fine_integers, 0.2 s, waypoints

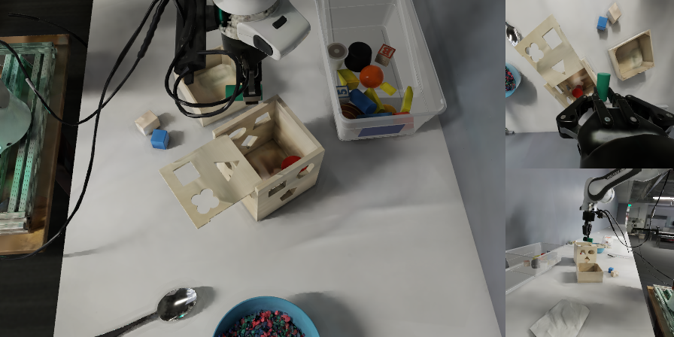R 562 -143 194, 3 1 -100, 1 100 1, 27. Camera 533 -614 842, 3 45 -89, 100 -7 0
56219,-14314,19409,223,31118,164,2741

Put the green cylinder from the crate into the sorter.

59747,-20161,19301,2585,31334,5,49
